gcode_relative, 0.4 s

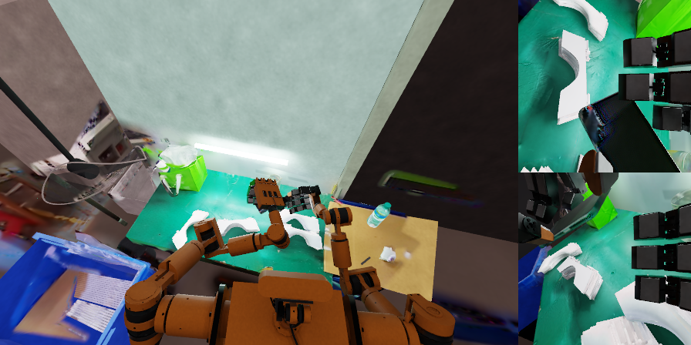R 606 -54 218, -16 99 -3, 9 5 100, 49, tips -132 -51 134, -148 -106 132, -126 -135 130, -103 -161 117. L 540 73 234, -21 19 -96, 46 89 7, 35, tips -130 55 134, -159 127 114, -100 123 123, -77 148 112. Camera -74 73 1258, 63 4 -78, 8 -100 1

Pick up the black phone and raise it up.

T1 G91 G1 X-5.8 Y37.6 Z-2.7 A-0.2 B0.3 C0.2 S48.7
T2 G91 G1 X0.0 Y0.0 Z0.0 A0.0 B0.0 C0.0 S33.9
